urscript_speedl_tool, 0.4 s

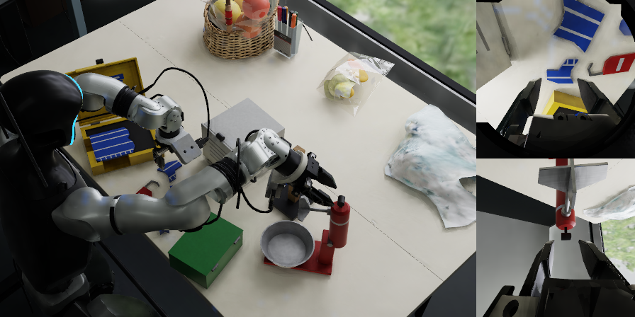R 179 966 729, 75 64 -15, 19 0 98, 39. L -153 1164 978, -1 100 0, -75 -1 -66, 58. Camera 1200, 0 76 65, 100 0 0

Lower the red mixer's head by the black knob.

speedl(in_tool([-0.001, -0.001, 0.000, 0.00, 0.00, 0.00]), a=5) # right
rq_move(137) # right
speedl(in_tool([-0.002, -0.002, 0.029, 0.00, 0.00, 0.00]), a=5) # left
rq_move(71) # left
